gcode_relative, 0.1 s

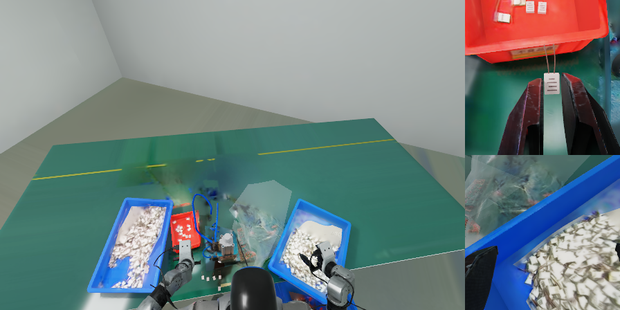R 229 -272 197, 72 37 -59, 40 -91 -9, 82. L 240 253 90, 63 9 -77, 15 -99 1, 9. Camera -49 69 1094, 67 -1 -74, 1 -100 2

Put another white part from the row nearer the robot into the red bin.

T2 G91 G1 X4.8 Y3.0 Z0.4 A0.2 B-0.2 C0.4 S0.0
